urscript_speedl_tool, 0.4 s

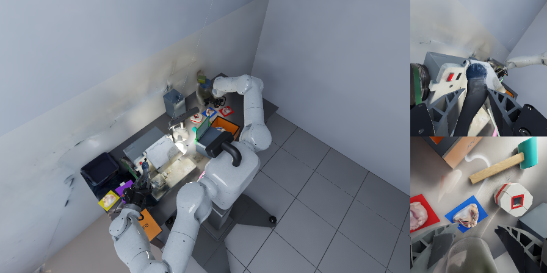R 54 1151 1046, -25 96 11, -95 -22 -21, 66. L -286 950 396, 14 14 98, 88 -48 -5, 33. Camera 1260, 1 83 56, 100 -1 0

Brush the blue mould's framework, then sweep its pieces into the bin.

speedl(in_tool([0.033, 0.077, -0.011, -0.16, -0.05, 1.85]), a=5) # right
rq_move(0) # right
speedl(in_tool([-0.139, -0.179, -0.120, 0.98, 0.31, -0.09]), a=5) # left
rq_move(180) # left
